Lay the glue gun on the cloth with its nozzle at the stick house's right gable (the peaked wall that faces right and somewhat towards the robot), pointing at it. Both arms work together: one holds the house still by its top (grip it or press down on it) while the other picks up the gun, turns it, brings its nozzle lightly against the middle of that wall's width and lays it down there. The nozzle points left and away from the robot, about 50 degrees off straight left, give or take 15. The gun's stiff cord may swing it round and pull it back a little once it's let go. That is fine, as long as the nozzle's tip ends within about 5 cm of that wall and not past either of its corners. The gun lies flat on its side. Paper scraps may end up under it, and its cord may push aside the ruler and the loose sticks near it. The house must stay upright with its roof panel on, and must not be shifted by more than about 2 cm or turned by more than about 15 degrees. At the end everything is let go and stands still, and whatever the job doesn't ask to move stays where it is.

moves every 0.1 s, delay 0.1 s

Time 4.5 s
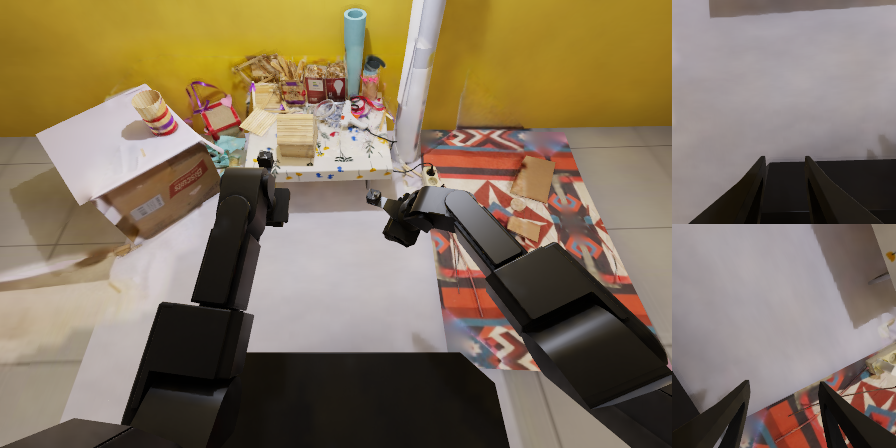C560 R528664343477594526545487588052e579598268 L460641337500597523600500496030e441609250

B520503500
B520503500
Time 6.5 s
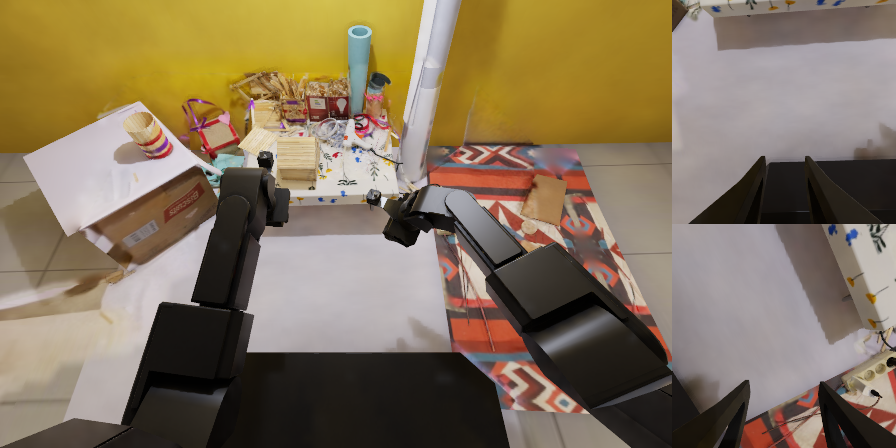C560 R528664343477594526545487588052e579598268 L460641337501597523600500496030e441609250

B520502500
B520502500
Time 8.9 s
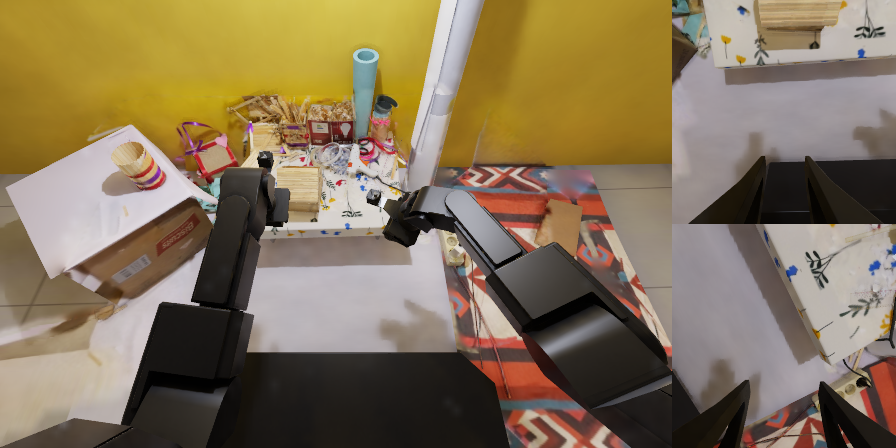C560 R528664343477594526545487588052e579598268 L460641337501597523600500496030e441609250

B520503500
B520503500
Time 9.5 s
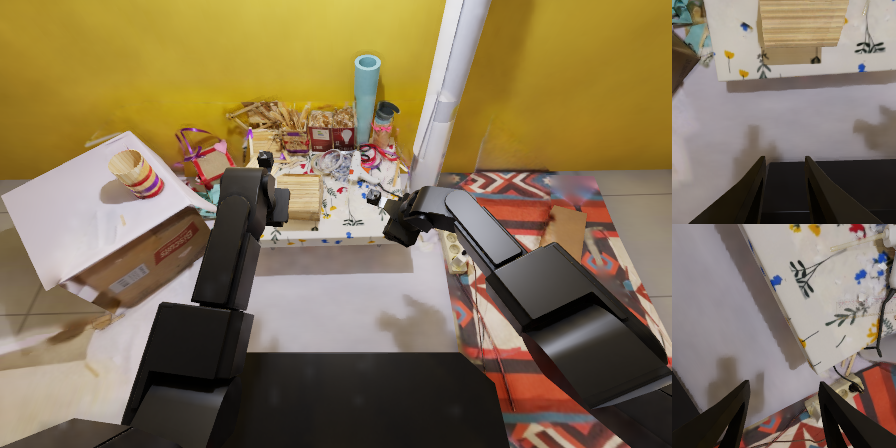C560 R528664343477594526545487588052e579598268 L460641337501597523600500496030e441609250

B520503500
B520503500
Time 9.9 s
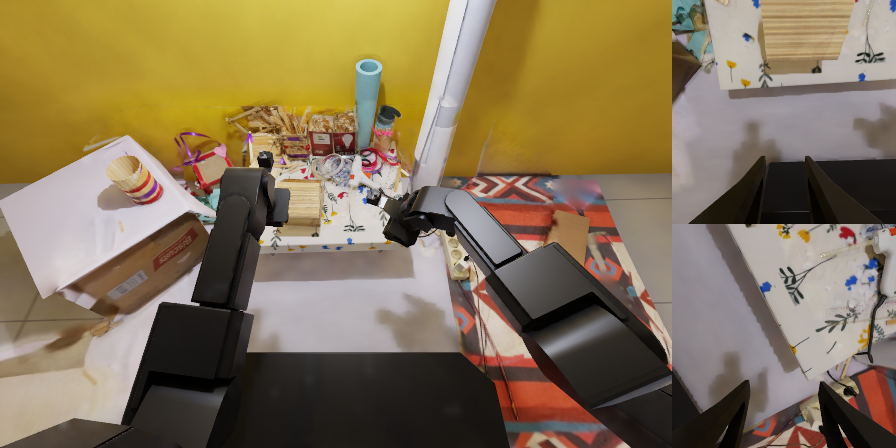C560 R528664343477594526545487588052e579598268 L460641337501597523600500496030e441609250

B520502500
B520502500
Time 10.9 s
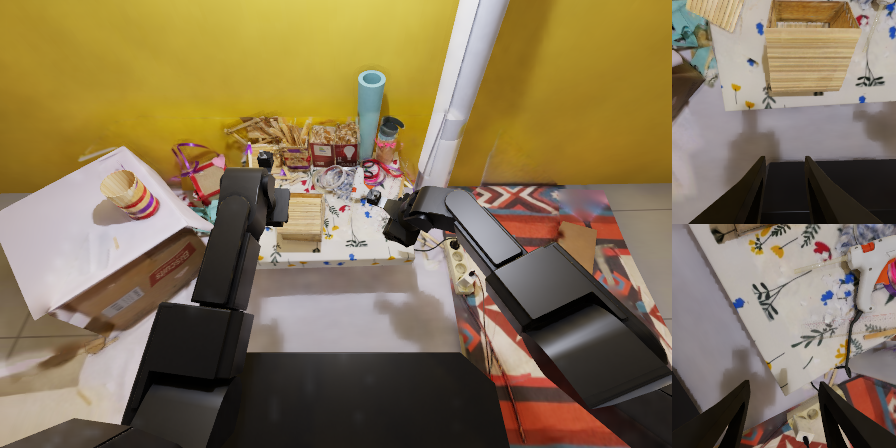C560 R528664343477594526545487588052e579598268 L460641337501597523600500496030e441609250

B520503500
B520503500
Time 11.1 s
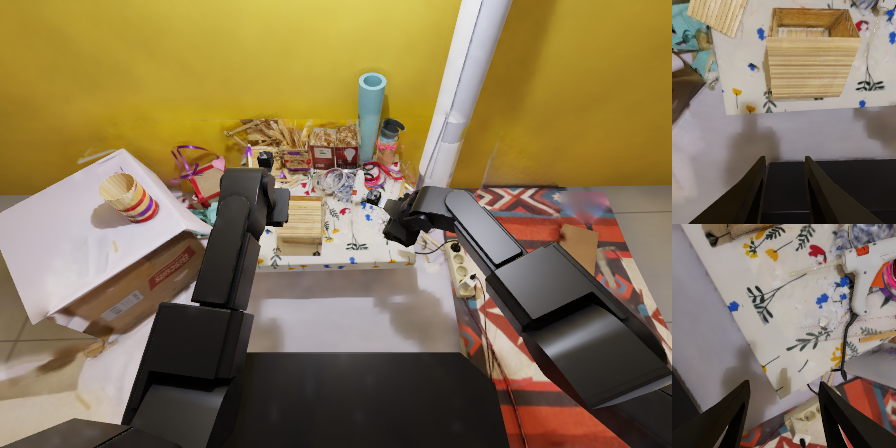C560 R528664343477594526545487588052e579598268 L460641337501597523600500496030e441609250

B520503500
B519503500
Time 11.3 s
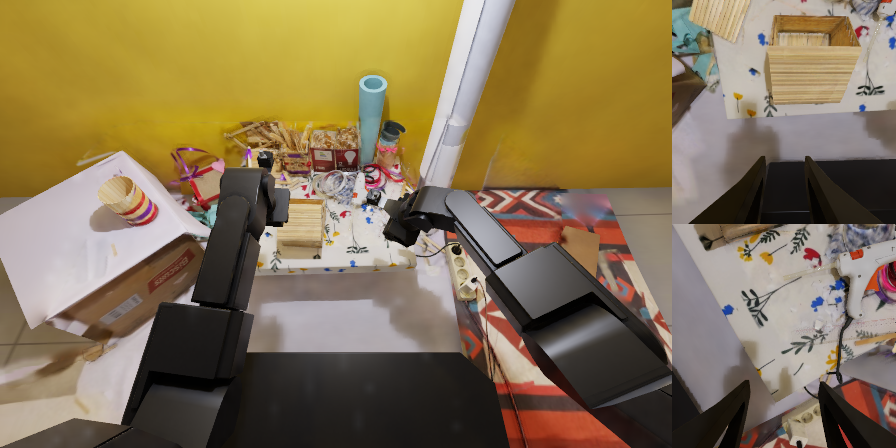C560 R528664343477594526545487588052e579598268 L460641337501597523600500496030e441609250

B519503500
B520503500
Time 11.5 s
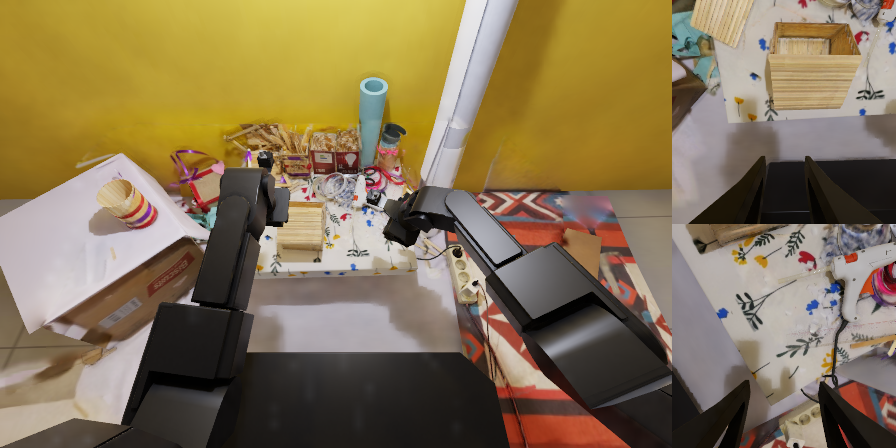C560 R528664343477594526545487588052e579598268 L460641337501597523600500496030e441609250

B520502500
B520502500
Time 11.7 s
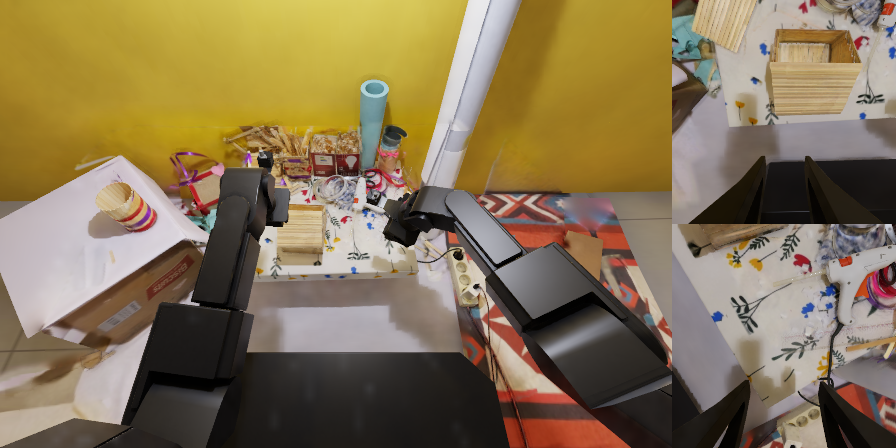C560 R528664343477594526545487588052e579598268 L460641337501597523600500496030e441609250

B520502500
B520503500
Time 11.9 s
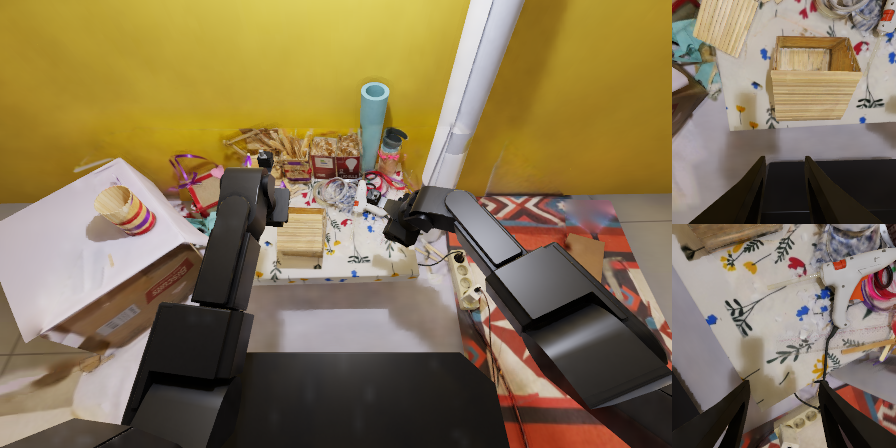C560 R528664343477594526545487588052e579598268 L460641337501597523600500496030e441609250

B520503500
B520503500
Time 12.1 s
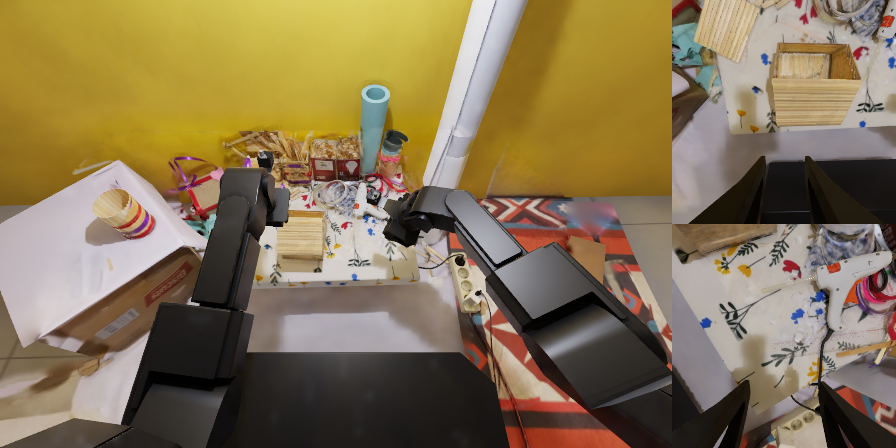C560 R528664343477594526545487588052e579598268 L460641337501597523600500496030e441609250

B520503500
B520503500
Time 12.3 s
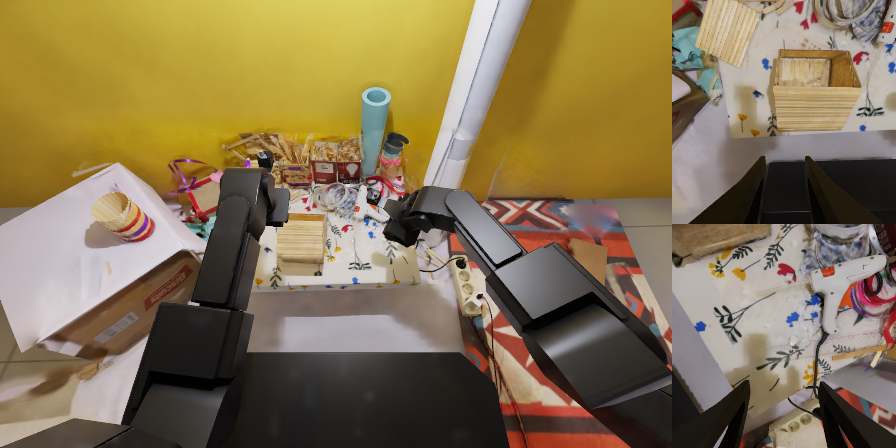C560 R528664343477594526545487588052e579598268 L460641337501597523600500496030e441609250

B520503500
B520503500
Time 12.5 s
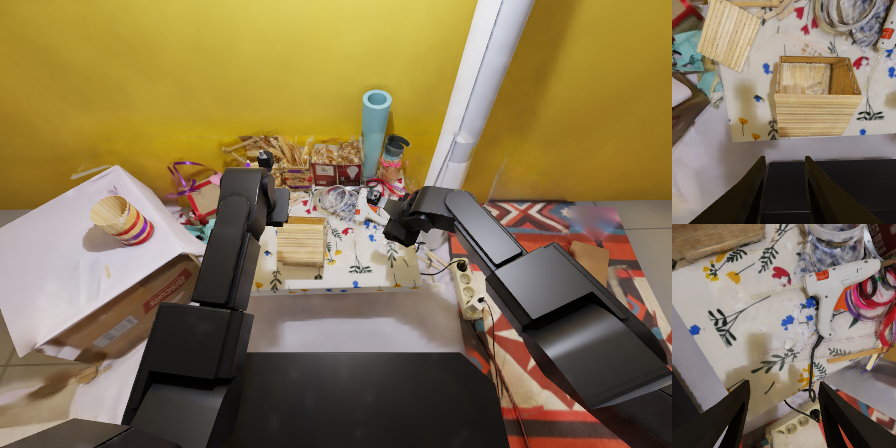C560 R528664343477594526545487588052e579598268 L460641337501597523600500496030e441609250

B520503500
B520503501
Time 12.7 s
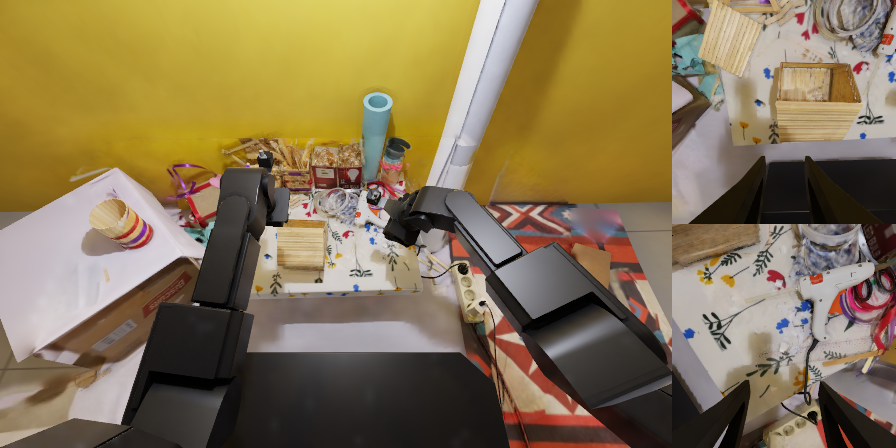C560 R528664343477594526545487588052e579598268 L460641337501597523600500496030e441609250

B520503500
B520503500
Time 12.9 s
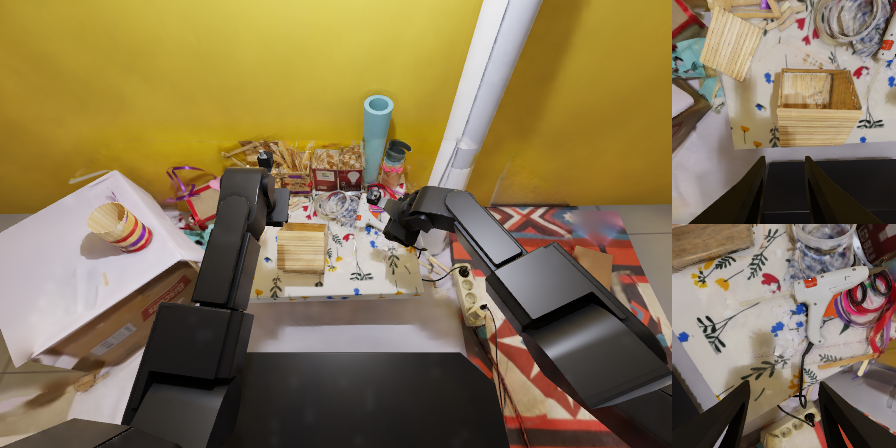C560 R528664343477594526545487588052e579598268 L460641337501597523600500496030e441609250

B520503500
B520503500
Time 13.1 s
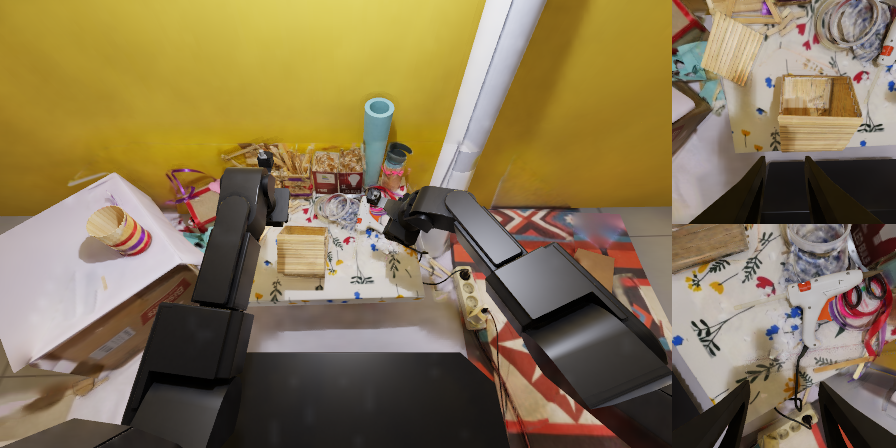C560 R528664343477594526545487588052e579598268 L460641337501597523600500496030e441609250

B520503500
B520503500
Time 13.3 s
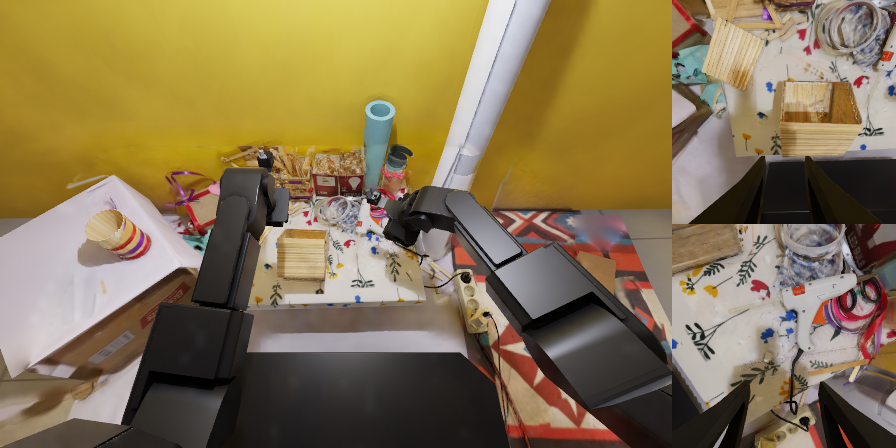C560 R528664343477594526545487588052e579598268 L460641337501597523600500496030e441609250

B520502500
B520502500
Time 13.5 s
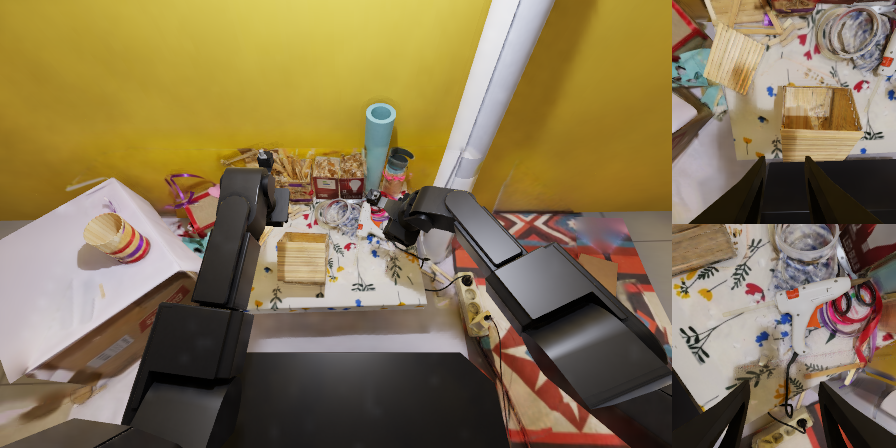C560 R528664343477594526545487588052e579598268 L460641337501597523600500496030e441609250

B520502500
B520503500
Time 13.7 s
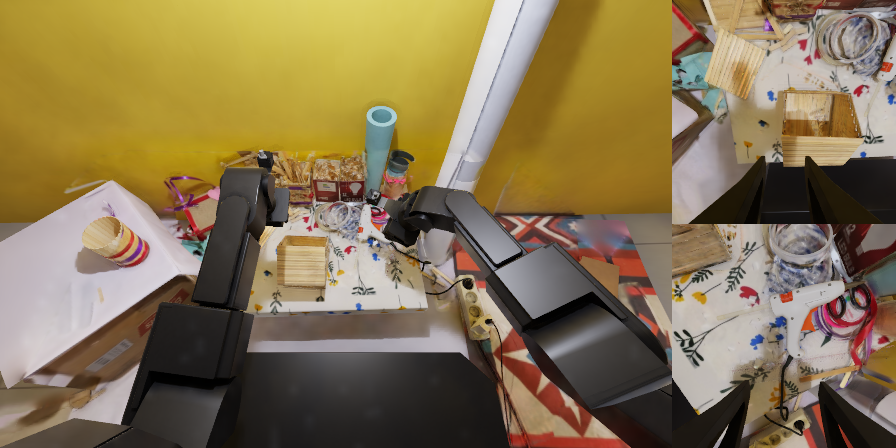C560 R528664343477594526545487588052e579598268 L460641337501597523600500496030e441609250

B520503500
B520503500
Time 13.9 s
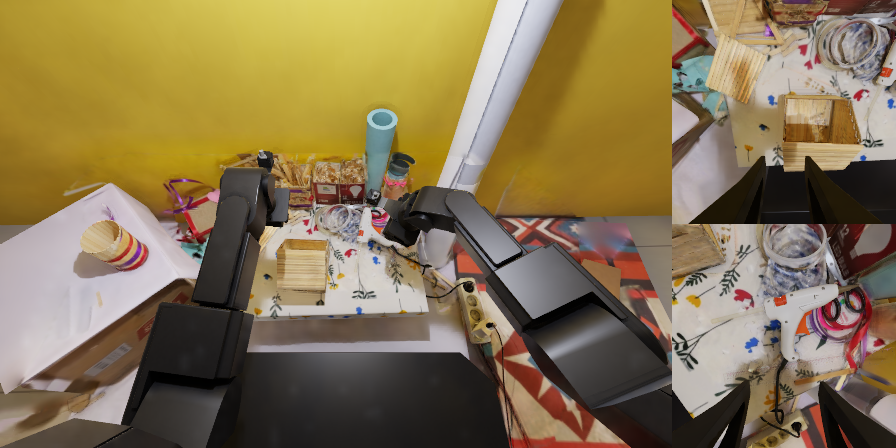C560 R528664343477594526545487588052e579598268 L460641337501597523600500496030e441609250

B515502500
B510502500
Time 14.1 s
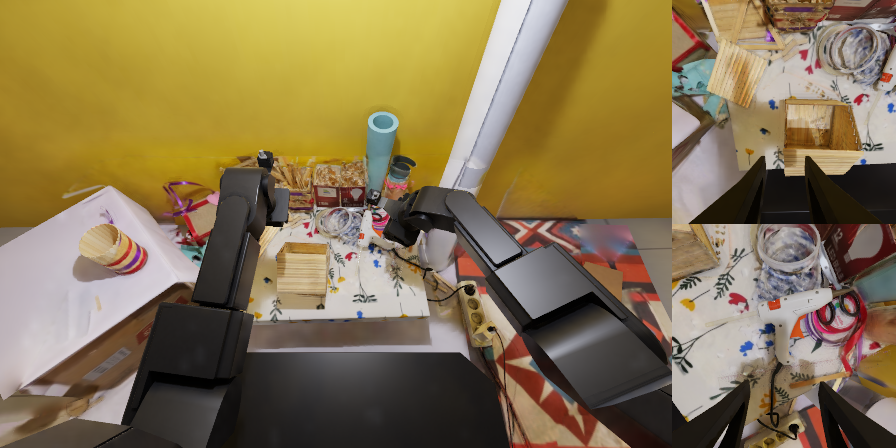C560 R528664343477594526545487588052e579598268 L460641337501597523600500496030e441609250

B505501500
hold
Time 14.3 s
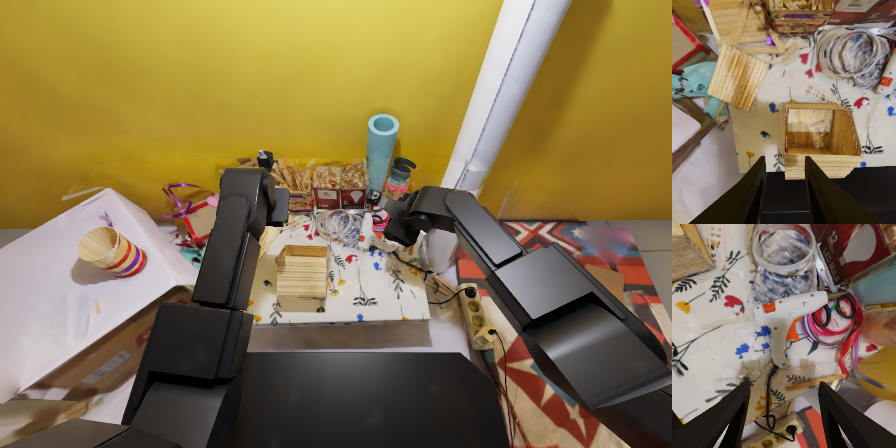C560 R528664343477594526545487588052e579598268 L460641337501597523600500496030e441609250

hold
hold
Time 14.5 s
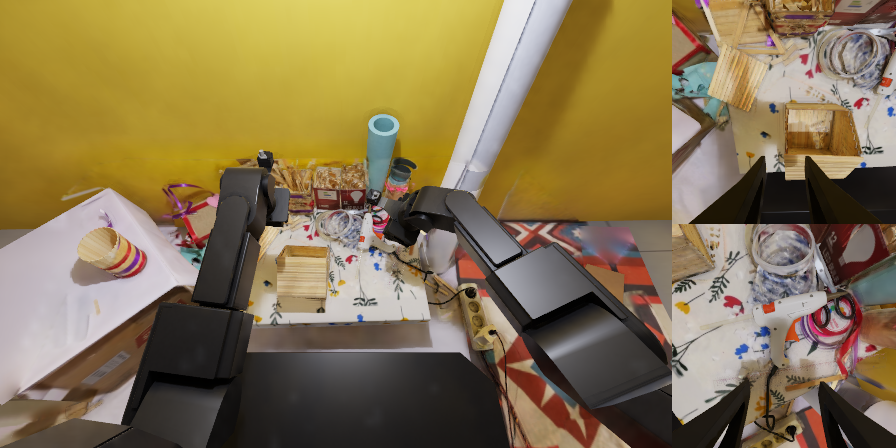C560 R528664343477594526545487588052e579599268 L460641337501597523600500496030e441609250

R500507500e500508499 L500507500e500507500
R500514500e500515499 L500514500e500514500
R500521500e500521499 L500521500e500521500
R499527500e500527500 L500527500e500527500
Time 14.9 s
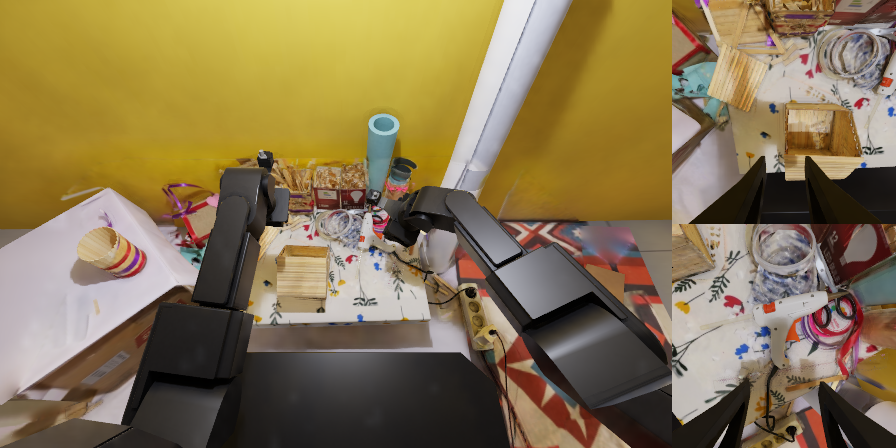C560 R528664343477594526545487588052e579598268 L460641337501597523600500496030e441609250

R500531500e500531500 L500531500e500531500
R500534501e500535500 L500535500e500535500
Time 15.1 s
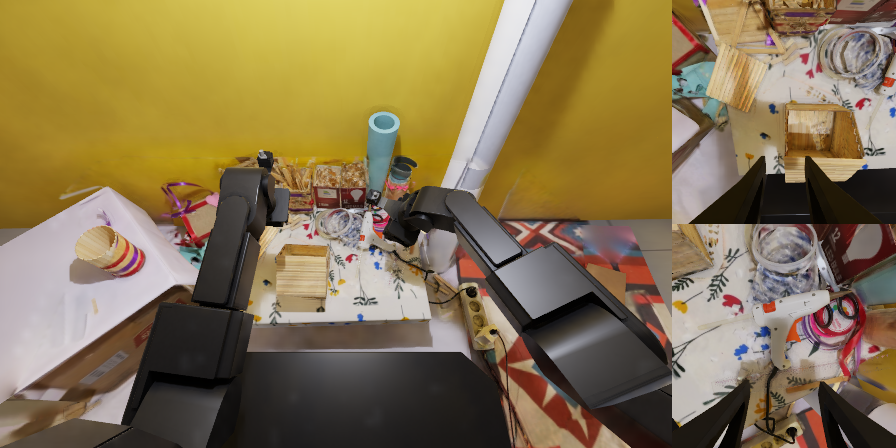C560 R528664343477594526545486588052e579598268 L460641337501597523600500496030e441609250

R499532500e500533500 L500533499e500533500
R496526499e501531500 L500528498e500531500
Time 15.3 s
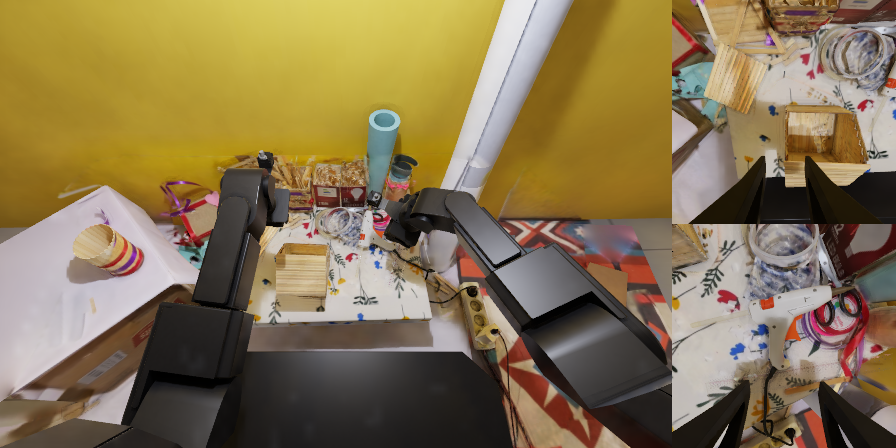C560 R529666343478594526545486588052e579598268 L460642337500597523600500496030e441609250

R495522500e501529500 L500524499e500529500
R497521501e501526500 L500522500e500527500
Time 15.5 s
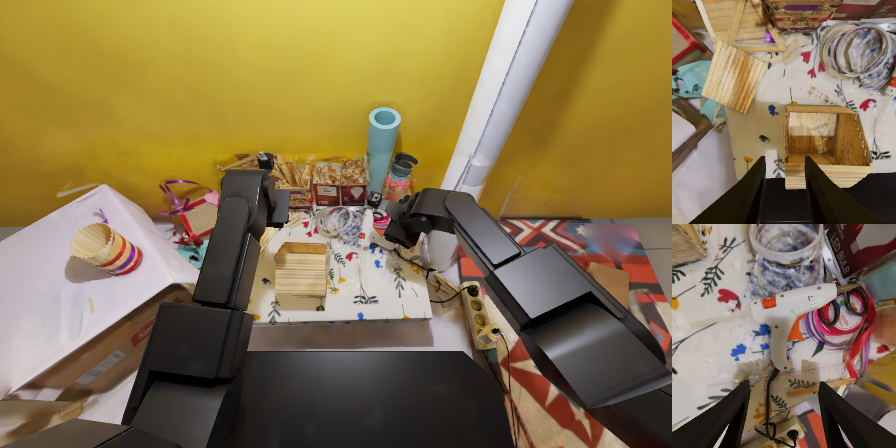C560 R529665343478594525545487588052e579599268 L460642336500598522600500496030e441609250

R498520501e501524500 L500521501e500525500
R499519501e501523500 L500519501e500523500
